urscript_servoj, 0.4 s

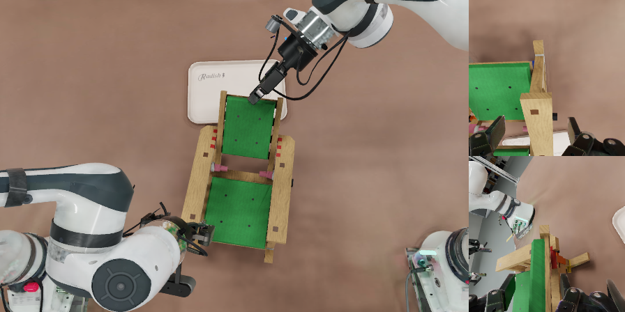R joints 9 16 28 -115 57 115 -60, 356 -27 258, -50 67 -54, 66 -11 -75, 55. L joints -72 -26 -21 -155 21 134 87, 69 131 236, 40 -8 -91, 20 98 0, 73. Camera -82 7 1034, 35 2 -94, -1 -100 -2
servoj([0.1486, 0.2879, 0.4813, -2.0112, 1.0030, 2.0007, -1.0521]) # right
rq_move(89) # right
servoj([-1.2521, -0.4460, -0.3619, -2.7047, 0.3685, 2.3414, 1.5140]) # left
rq_move(37) # left

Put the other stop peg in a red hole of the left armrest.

servoj([0.0697, 0.2620, 0.4440, -1.9916, 0.9579, 1.8564, -1.0680]) # right
rq_move(35) # left
